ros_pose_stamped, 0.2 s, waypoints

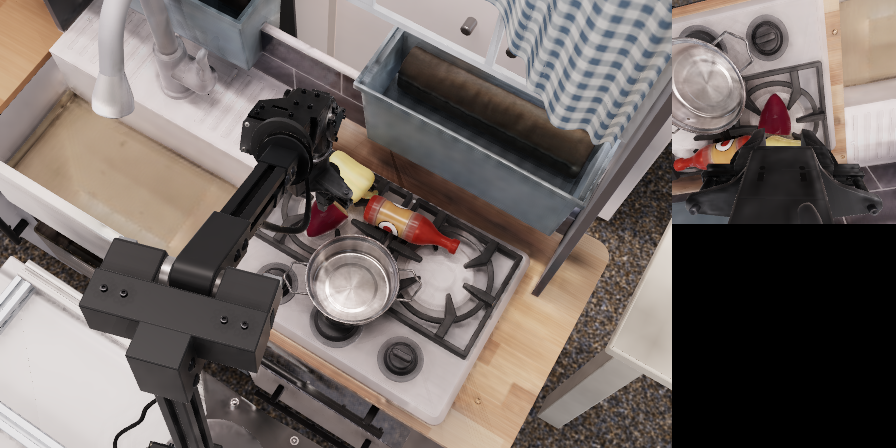R 293 82 92, 1 0 -100, 19 98 0, 32. Camera -5 -130 881, 32 20 -93, 53 -85 0
pose: {position: {x: 0.2931, y: 0.0823, z: 0.0917}, orientation: {x: 0.095, y: 0.995, z: 0.001, w: 0.003}}
gripper: {position: 0.0323}

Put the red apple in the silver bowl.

pose: {position: {x: 0.2992, y: 0.0739, z: 0.0870}, orientation: {x: 0.092, y: 0.996, z: 0.001, w: 0.004}}
gripper: {position: 0.0560}
